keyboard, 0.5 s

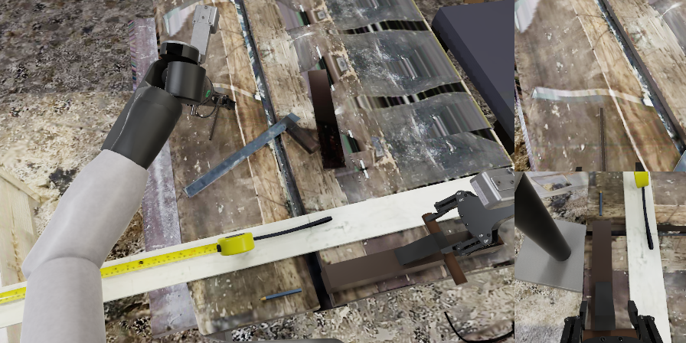R 307 591 211, -56 82 -13, -23 0 97, 49. L -102 670 542, 7 88 46, 99 0 -16, 67. Camera 758, 0 88 48, 100 0 0

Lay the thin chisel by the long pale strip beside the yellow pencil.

L> f23 w7 x38
